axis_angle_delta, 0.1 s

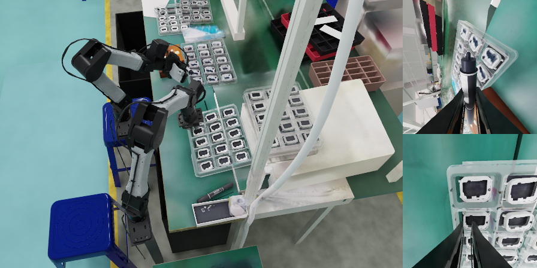R 287 80 40, 16 4 -99, 98 -9 15, 15. L 317 372 103, 80 23 -56, -49 -29 -82, 19. Camera 124 -696 1204, 13 53 -84, 97 -25 0

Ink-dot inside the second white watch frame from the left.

right position: -0.1 -0.2 -1.0; rotation: -0.89 0.45 0.00 1.2; gripper: 1.5
left position: 0.0 0.0 0.0; rotation: -0.74 -0.52 0.44 0.1; gripper: 0.0
